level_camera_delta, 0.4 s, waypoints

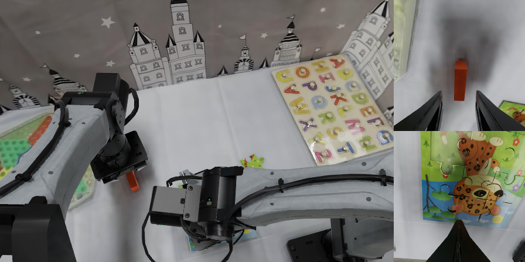R 34 635 97, 1 100 1, 92 -1 39, 0. L -151 624 215, 0 100 -2, 90 1 44, 41. Camera 684, 0 90 44, 100 0 0

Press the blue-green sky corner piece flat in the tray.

R503520504499522499500 L500500500500500500499
